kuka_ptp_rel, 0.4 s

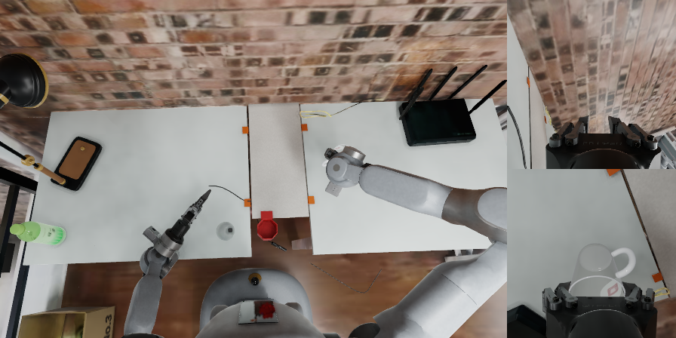R joints 42 44 -107 106 -25 -11 -56, 531 -323 120, 43 -25 -87, 51 86 0, 80. L joints -88 68 150 -90 -83 25 51, 418 148 143, 73 -63 27, -35 0 94, 31. Camera 168 5 1148, 31 -1 -95, -4 -100 0

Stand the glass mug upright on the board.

R: PTP_REL {A1 -0.86, A2 1.70, A3 0.66, A4 0.70, A5 -0.36, A6 -0.96, A7 -0.69}
R: GRIP(38.5)
L: GRIP(32.5)
